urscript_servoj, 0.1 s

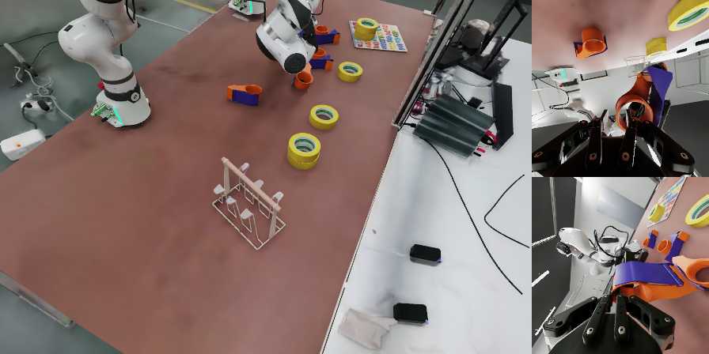R joints -4 30 32 -109 69 106 -63, 431 -45 287, -44 88 -19, 42 2 -91, 10. L joints -5 27 -33 -128 -117 117 -8, 411 -11 251, 2 -100 -1, 98 2 19, 43. Camera 851 -1134 873, -22 55 -80, 89 45 6
servoj([-0.0677, 0.5157, 0.5551, -1.8996, 1.1991, 1.8476, -1.1049]) # right
rq_move(226) # right
servoj([-0.0904, 0.4647, -0.5764, -2.2314, -2.0334, 2.0365, -0.1418]) # left
rq_move(133) # left

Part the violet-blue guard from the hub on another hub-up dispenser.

rq_move(254) # right
servoj([-0.1038, 0.4766, -0.5766, -2.2164, -2.0464, 2.0454, -0.1140]) # left
rq_move(146) # left
